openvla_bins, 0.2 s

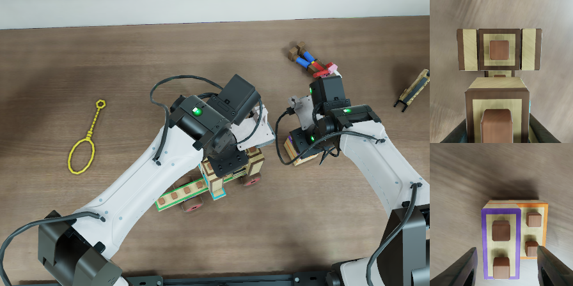R 216 -1 864, -9 14 99, 92 -36 13, 42. L 31 25 742, 23 24 94, 41 85 -32, 31. Camera 896, 0 -35 -94

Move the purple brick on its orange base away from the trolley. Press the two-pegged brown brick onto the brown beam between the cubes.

148 120 125 139 134 144 116 128 128 128 128 128 128 0
